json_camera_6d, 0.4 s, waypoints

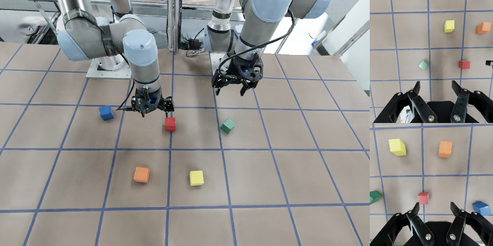R -118 -30 642, -4 50 86, -100 0 -5, 88. L 164 -108 597, -6 50 86, -100 -1 -6, 87. Camera 707, 6 -50 -87
{"right": {"position": [-0.118, -0.030, 0.642], "rotation": [0.023, 0.863, -0.504, -0.999, 0.000, -0.045], "gripper": 0.088}, "left": {"position": [0.164, -0.108, 0.597], "rotation": [0.023, 0.867, -0.498, -0.998, -0.010, -0.064], "gripper": 0.087}}

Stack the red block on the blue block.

{"right": {"position": [-0.064, -0.025, 0.721], "rotation": [0.038, 0.869, -0.494, -0.997, 0.001, -0.075], "gripper": 0.088}, "left": {"position": [0.163, -0.108, 0.597], "rotation": [0.023, 0.866, -0.499, -0.998, -0.010, -0.063], "gripper": 0.087}}
